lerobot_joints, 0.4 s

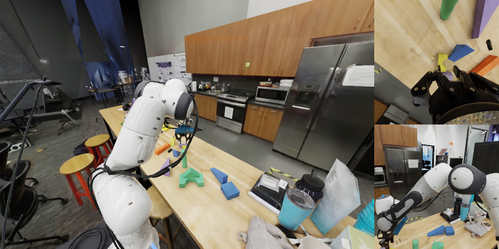R joints -13 35 30 -104 -21 133 -5, 621 173 98, -2 3 -100, -54 84 3, 44. Camera -103 -315 688, 77 47 -44, 50 -86 -5
{"j1.pos": -12.5, "j2.pos": 34.6, "j3.pos": 30.3, "j4.pos": -103.7, "j5.pos": -20.7, "j6.pos": 133.0, "j7.pos": -5.0, "grip.pos": 50}

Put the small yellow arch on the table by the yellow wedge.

{"j1.pos": -11.4, "j2.pos": 36.4, "j3.pos": 28.7, "j4.pos": -102.0, "j5.pos": -23.3, "j6.pos": 133.6, "j7.pos": -2.2, "grip.pos": 50}
